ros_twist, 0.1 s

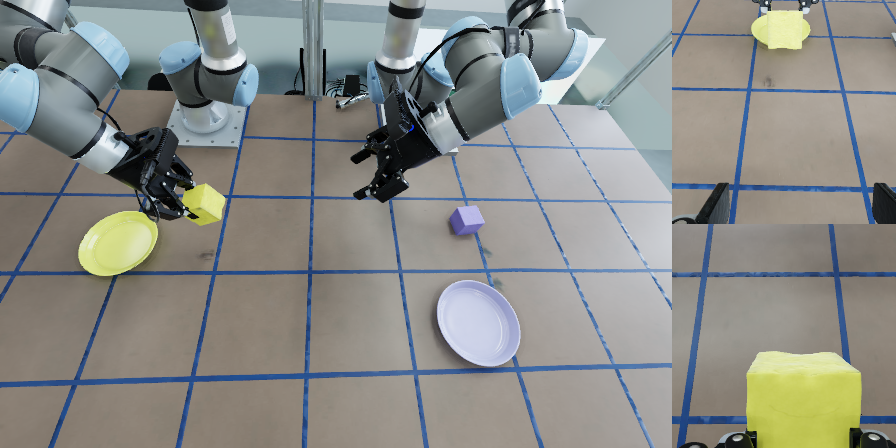R 463 -243 181, 0 45 -89, 100 1 0, 52. L 452 90 268, 0 -71 -71, -100 -1 0, 88. Camera 814 21 708, -50 6 -86, 2 100 6

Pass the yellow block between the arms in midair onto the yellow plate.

right_twist: {linear: {x: 0.011, y: -0.246, z: -0.028}, angular: {x: -0.46, y: 0.02, z: -0.01}}
right_gripper: {position: 0.011}
left_twist: {linear: {x: -0.002, y: 0.003, z: 0.004}, angular: {x: 0.00, y: 0.00, z: 0.00}}
left_gripper: {position: 0.088}
